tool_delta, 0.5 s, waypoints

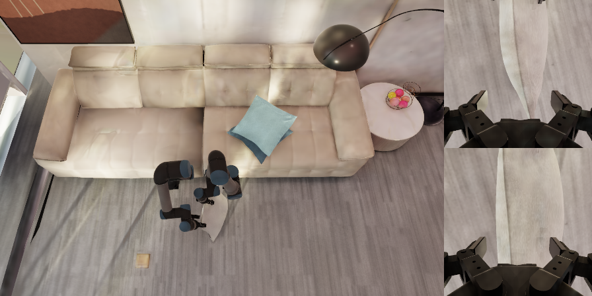R -138 2542 748, 17 98 1, 96 -16 -23, 85. L -189 2493 566, 30 91 28, 94 -25 -22, 85. Camera 2895, 0 90 44, 100 0 0

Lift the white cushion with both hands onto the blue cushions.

R496501510500501500501 L499502555500500500501
